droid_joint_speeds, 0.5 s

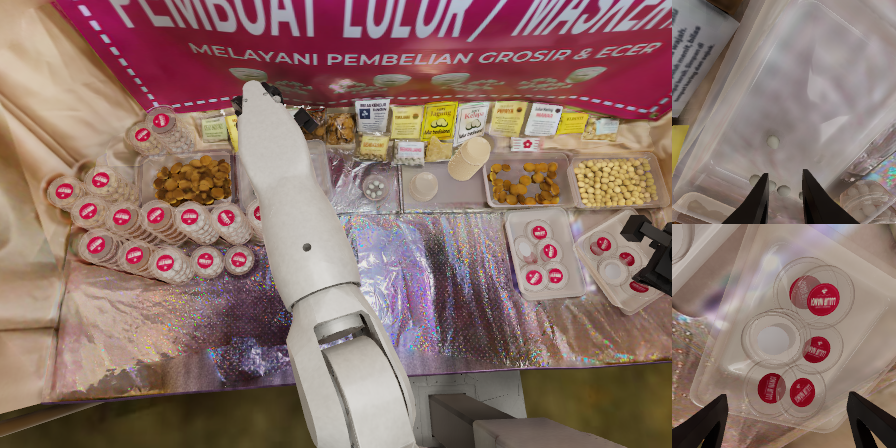R joints 13 -17 11 110 87 -53 93, 378 -238 97, 6 -12 -99, 79 -60 12, 74. L joints 24 19 9 -54 -74 21 80, 609 490 64, 1 1 -100, -78 -62 -1, 21. Torso joints -168. Base. Camera 272 394 775, 28 -4 -96, -3 -100 3

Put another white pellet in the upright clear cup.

[0.00, 0.00, 0.00, 0.00, 0.00, 0.00, 0.00, 0.17, 0.11, 0.06, -0.04, 0.34, 0.10, -0.07, -0.21, 0.77, 0.000, 0.000, 0.000, 0.000]
